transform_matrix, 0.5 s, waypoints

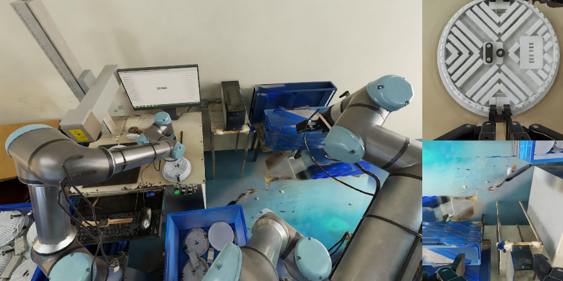R 370 -448 431, 48 0 -88, 1 100 0, 87. L 583 142 33, 0 -1 -100, -21 98 0, 13. Camera -69 -67 928, 65 -2 -76, -5 -100 -2
right matrix: -0.879 0.009 0.477 0.370 0.008 1.000 -0.004 -0.448 -0.477 0.000 -0.879 0.431; gripper: 0.087
left matrix: -0.978 -0.207 -0.002 0.583 -0.207 0.978 -0.006 0.142 0.004 -0.005 -1.000 0.033; gripper: 0.013

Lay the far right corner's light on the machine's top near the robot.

left matrix: -0.978 -0.207 -0.003 0.583 -0.207 0.978 -0.005 0.143 0.004 -0.004 -1.000 0.026; gripper: 0.030
